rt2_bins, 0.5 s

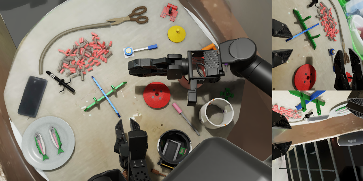R 399 -131 148, 60 79 -9, 19 -4 98, 30. L 275 -12 90, 69 -32 -65, -52 -84 -14, 29. Camera 182 20 1005, 17 -13 -98, -61 -79 0

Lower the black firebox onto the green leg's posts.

0 128 128 128 128 128 128 184 93 113 138 149 166 74 186
